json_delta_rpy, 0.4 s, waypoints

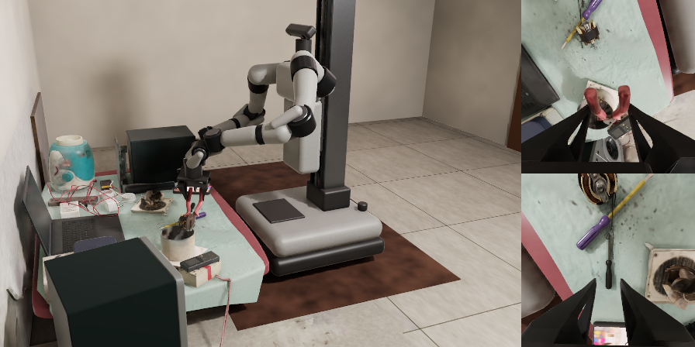R 436 -207 93, 12 23 -97, 90 -44 1, 37. L 501 128 205, -4 -19 -98, -89 44 -5, 58. Base. Camera 888 1691 873, -35 -87 -34, -93 38 0

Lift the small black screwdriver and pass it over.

{"right": {"position": {"x": -10.9, "y": -28.4, "z": -49.3}, "rotation": {"roll": -3.1, "pitch": 2.0, "yaw": -0.1}, "grip": 0.42}, "left": {"position": {"x": 28.3, "y": 1.7, "z": 15.4}, "rotation": {"roll": -9.3, "pitch": 4.2, "yaw": 9.3}, "grip": 0.20}, "base": {"forward": 0.0, "left": 0.0, "turn_left": -0.1}}
